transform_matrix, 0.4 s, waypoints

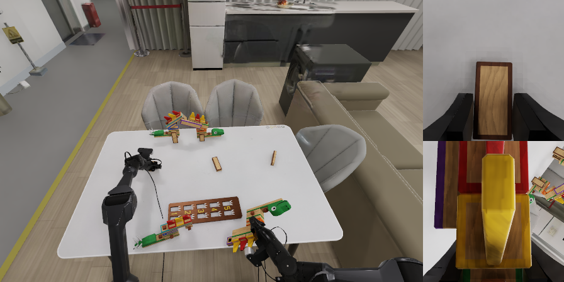R 202 -167 146, 82 19 -54, 34 58 74, 31. L 590 329 19, 50 -9 -86, -19 -98 0, 31. Camera -68 23 907, 69 -3 -72, -5 -100 0
right matrix: -0.453 0.344 0.823 0.202 0.790 0.583 0.191 -0.167 -0.414 0.736 -0.536 0.146; gripper: 0.031
left matrix: 0.846 -0.191 0.498 0.590 -0.166 -0.982 -0.095 0.329 0.507 -0.002 -0.862 0.019; gripper: 0.031

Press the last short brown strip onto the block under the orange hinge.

right gripper: 0.000
left matrix: 0.851 -0.183 0.493 0.583 -0.125 -0.981 -0.147 0.277 0.510 0.064 -0.858 0.052; gripper: 0.000
